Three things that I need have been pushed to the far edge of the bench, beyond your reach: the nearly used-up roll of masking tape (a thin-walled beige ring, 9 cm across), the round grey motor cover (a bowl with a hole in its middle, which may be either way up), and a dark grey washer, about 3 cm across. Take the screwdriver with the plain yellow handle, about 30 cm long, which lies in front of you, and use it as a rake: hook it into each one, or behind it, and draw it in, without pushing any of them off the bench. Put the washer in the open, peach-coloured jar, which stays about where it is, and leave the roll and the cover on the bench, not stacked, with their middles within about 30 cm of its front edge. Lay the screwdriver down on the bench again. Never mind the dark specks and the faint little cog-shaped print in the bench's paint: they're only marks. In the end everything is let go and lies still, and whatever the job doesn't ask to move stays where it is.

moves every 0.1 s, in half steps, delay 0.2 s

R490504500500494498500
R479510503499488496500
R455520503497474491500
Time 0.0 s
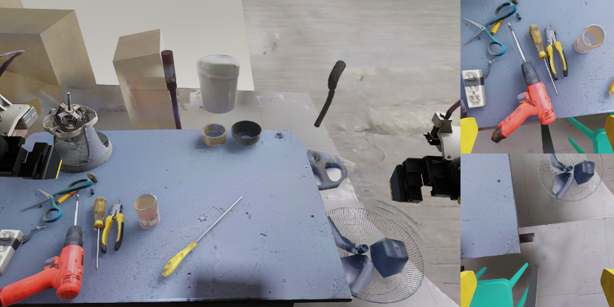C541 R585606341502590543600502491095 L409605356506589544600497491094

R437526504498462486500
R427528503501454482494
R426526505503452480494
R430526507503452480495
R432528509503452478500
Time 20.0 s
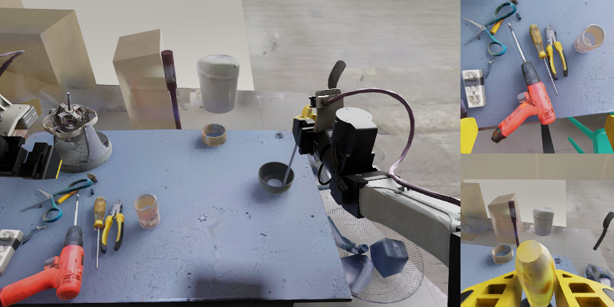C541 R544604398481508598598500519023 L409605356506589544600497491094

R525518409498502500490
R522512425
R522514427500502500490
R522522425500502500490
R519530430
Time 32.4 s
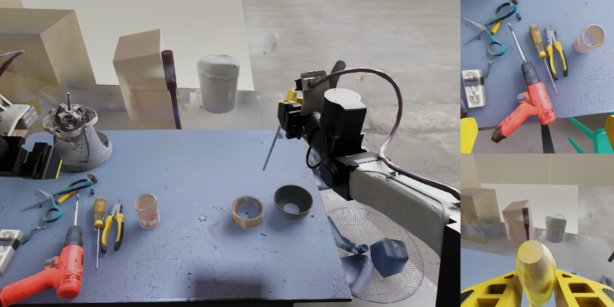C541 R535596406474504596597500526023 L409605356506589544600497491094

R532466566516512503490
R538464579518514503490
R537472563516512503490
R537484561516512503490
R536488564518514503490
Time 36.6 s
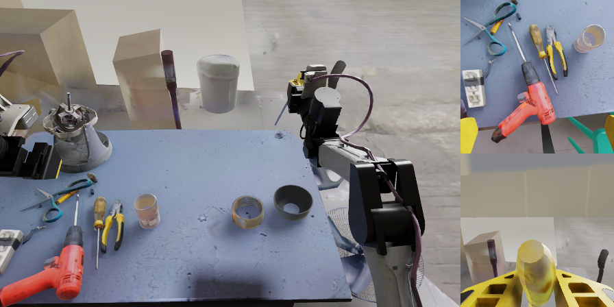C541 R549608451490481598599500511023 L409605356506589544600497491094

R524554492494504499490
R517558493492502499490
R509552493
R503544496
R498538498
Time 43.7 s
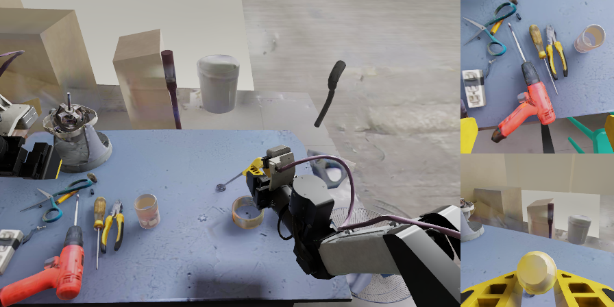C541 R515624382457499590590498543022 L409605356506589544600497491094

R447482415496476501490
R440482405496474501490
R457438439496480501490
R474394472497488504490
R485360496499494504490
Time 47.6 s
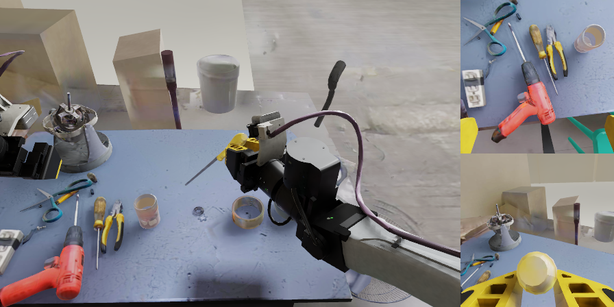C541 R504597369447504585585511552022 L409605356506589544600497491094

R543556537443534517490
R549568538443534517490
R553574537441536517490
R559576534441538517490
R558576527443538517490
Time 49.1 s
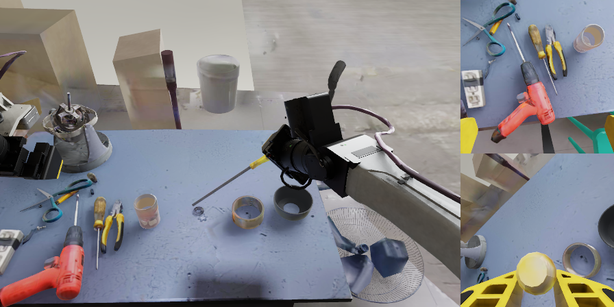C541 R527615380480562576571562468022 L412605357507590543599498488094

R536576477457520513490 L562552542487508506494
R527560482464516509490 L541540533491504505500
R529560480466516509490 L541538533493502505492
R532562479464516509490 L547538534491504507492
R536568477462518510490 L561546538489508508500
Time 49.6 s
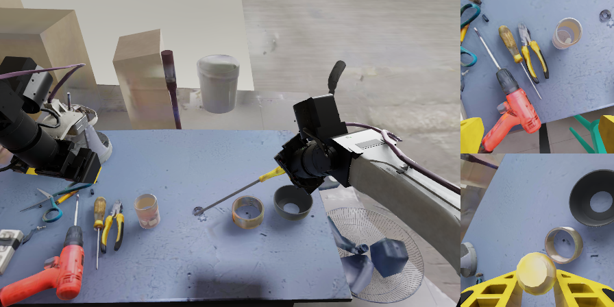C541 R532623378482573566561562450022 L425613363510593536597498478084

R532564479465516507490 L547538534491506507500
R528566474465516507490 L545530537495506505493
R527566470462516508490 L549524538497506506493
R532570467460518510490 L562528544495510505500
R531568470465514507490 L551528534495508505500
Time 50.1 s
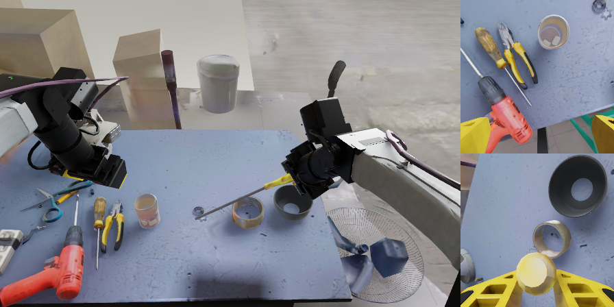C541 R536629376481579558549559436022 L436622369509596527595500470072

R530570464462514508490 L549530534493506505492
R529574458460516508490 L552530532493506505492
R530584452456518509490 L565534539493510507500
R528582454458514508490 L551534526491508507500
R527586448456514507490 L549536526491508507493
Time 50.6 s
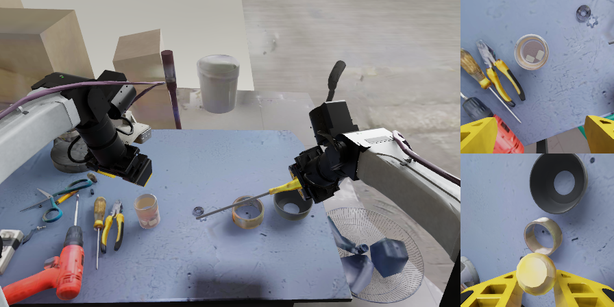C541 R539633375479583551539555426022 L448628375509597522593500463064

R527586444454514509490 L549536526489508506493
R528590440452516511490 L560538532489510508500
R525582443456514507490 L549536522489510508500
R524590439456514509490 L546544517487510508494
R520596436456516511490 L542548515487508508494
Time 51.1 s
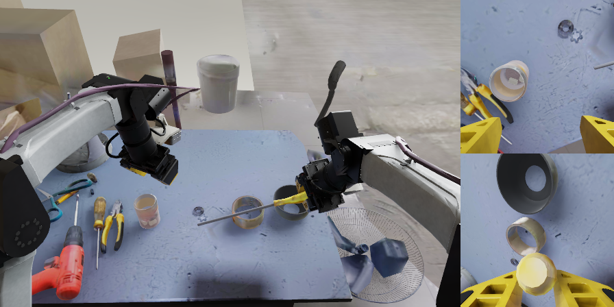C541 R543641370476589540527546415022 L462636383509598517589500454058

R523608433451516513490 L551554524487510508500
R519592442460514510490 L543550513487510508500
R514596452467510507490 L535558510489508508500
R511602457473508506490 L527564506489506506500
R510610461475506504490 L530566513491504505500
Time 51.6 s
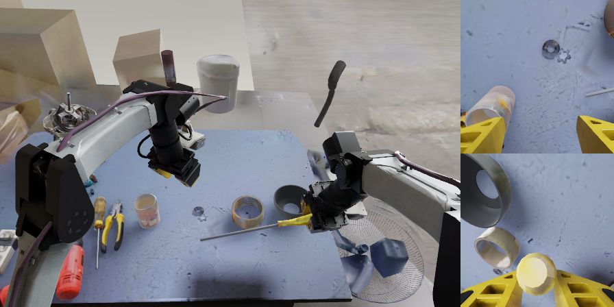C541 R545653364473592528518534407022 L471645389507599511586500450053

R512604463475506502490 L530564515493504505500
R518598464476504496490 L526558514495502503500
R520594461477502492490 L520548511
R525592457475502490490 L517540511
R528586454476502488490 L515536508
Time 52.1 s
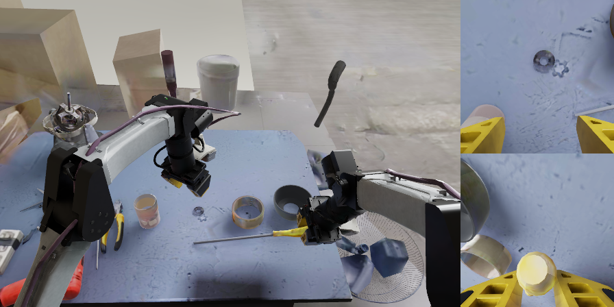C541 R543663364466590528513534407022 L476655391505600508585500448053

R528582452474502486490 L513536506
R528580450474502486490 L512534504
R530580448472502485490 L510534504
R531580446472502485490 L510534504
R531580444472502483490 L510532504
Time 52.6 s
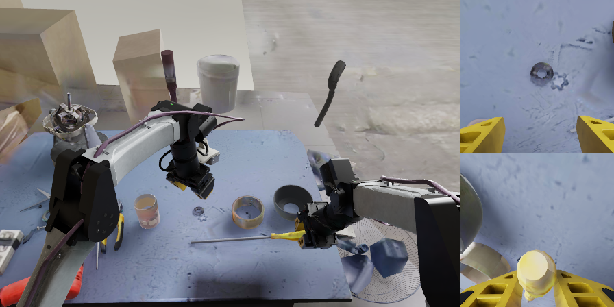C541 R542668365464589529512535407022 L478659393506599509585500448053

R531576442472502483490 L510526502
R531572442470500483490 L508520499
R533568443470500483490 L504516499
R532566440470500483490 L504514499
R532564440470500483490 L502514498
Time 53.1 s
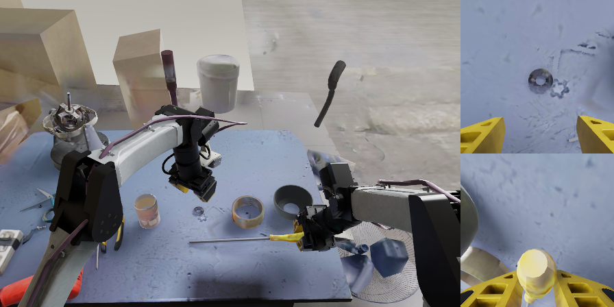C541 R542670366464588530511536407022 L479662394506599509585500448053

R532562440470500483490 L503514496
R532562440470500483490 L501514496
R532562440470500483490 L501516496
R532562440470500483490 L501516496
R532562440470500483490 L501516496
R531558442470500483490 L501516496
R529548444474500484490 L501516496
R524534451478498484490 L501514496
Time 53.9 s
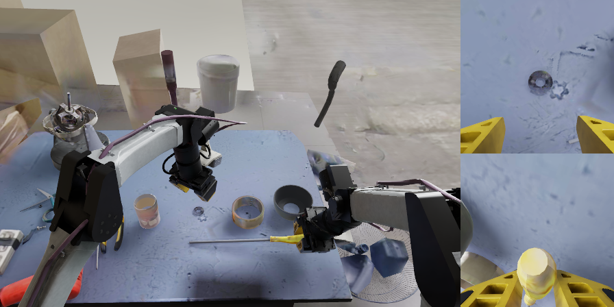C541 R543674365464589528511533406023 L479662394506599509585500448053

R521522459482498485490 L501508496
R519518467486498486490 L501502496
R517516468486498488490
R517516470486498488490 L501502496
R517516470488498488490 L501502496
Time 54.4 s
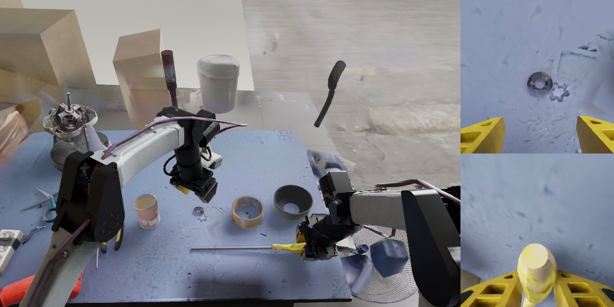C541 R544676362466591524511529405022 L479663394506600508585500448053

R517514470488498488490 L501502496
R517514470488498488490 L501502496
R517514470488498488490 L501502496
R517514470488498488490 L499504494
R517514470488498488490 L499506494
R515514472487498490490 L499506494
R514512478489498490490 L499506494
R508506485493498493490 L499506494
R506506489495498495490 L499506494
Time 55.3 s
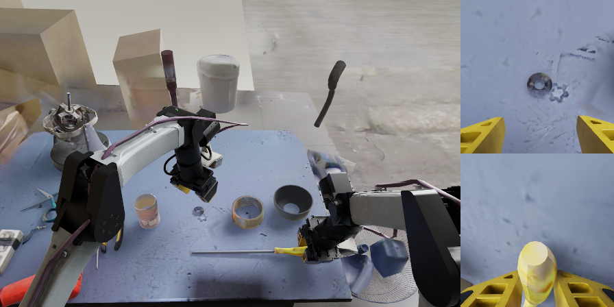C541 R545677360469593521512526404022 L479663394506599509585500448053

R508506489495500495490 L499506494
R506504491495500495514 L500530498500500502500
R503502494495500495514 L500552502502500500500
R503502494495502495513 L500552502
R495496493493502503526 L503540509
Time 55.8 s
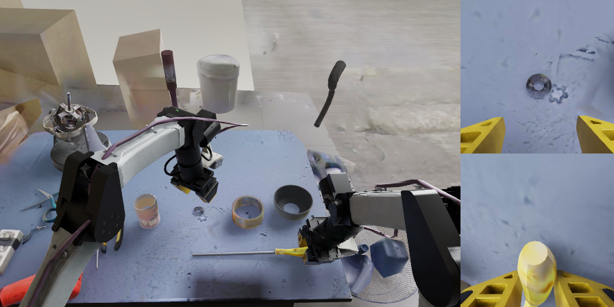C541 R547677360472594521515526405034 L479667394505600507585500448053

R495492493493504505526 L507524517511500496500
R494492487491504507513 L506530513509500495500
R489494480489504508500 L501530506
R489494482489504508500 L502510511507500497500
R486494484490504511500 L502506511507500497494
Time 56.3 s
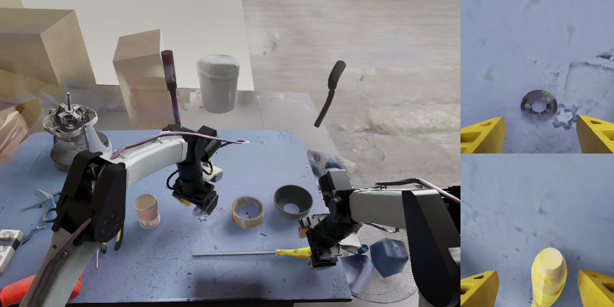C541 R548677362475594522516527405060 L479676393505600507585500448053

R486494486492504511500 L499510506504500499494
R483494489492504511500 L498514502
R483494489492504511500 L496514499
R483494489492504511500 L496516499
R483492489494504513500 L494518497
